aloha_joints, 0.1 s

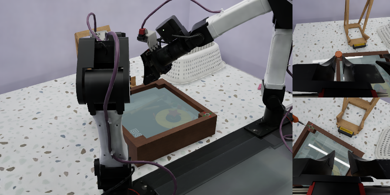R joints 44 91 60 -7 12 9, 335 -29 124, 69 37 -62, 47 -88 0, 48. L joints -34 73 42 6 -26 -12, 354 155 163, 92 -8 -39, -9 -100 1, 20. Camera -515 570 654, 71 -49 -51, -57 -82 0
[-0.590, 1.273, 0.731, 0.105, -0.447, -0.203, 0.23, 0.773, 1.585, 1.039, -0.126, 0.206, 0.165, 0.55]

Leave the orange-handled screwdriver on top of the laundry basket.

[-0.590, 1.308, 0.708, 0.195, -0.453, -0.207, 0.00, 0.773, 1.585, 1.039, -0.126, 0.206, 0.165, 0.56]
